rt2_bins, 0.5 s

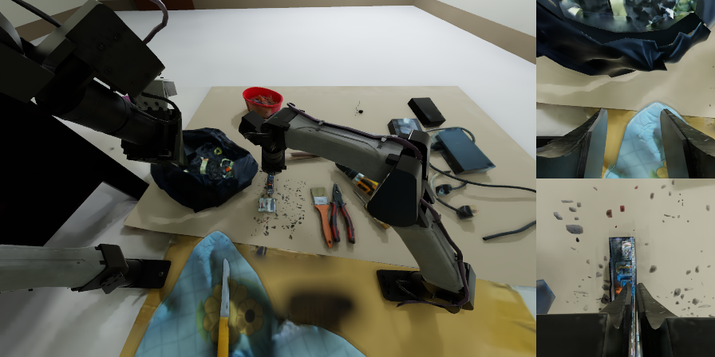R 335 0 49, 40 0 -92, 0 -100 1, 4. L 229 229 243, 46 1 -89, 0 -100 -1, 42. Camera 15 -2 510, 53 4 -85, 4 -100 -2

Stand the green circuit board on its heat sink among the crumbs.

0 127 130 131 129 126 129 179 128 128 127 129 129 128 131
